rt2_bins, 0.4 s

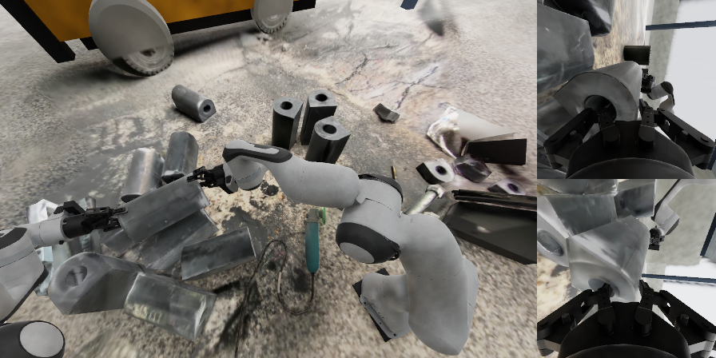R 674 169 246, 23 93 -28, 9 27 96, 50. L 628 435 263, 2 -96 -27, 8 -27 96, 44. Camera 211 25 911, 46 -19 -87, -40 -92 -1

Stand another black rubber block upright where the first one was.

0 133 86 124 139 130 122 219 140 87 135 139 130 121 246
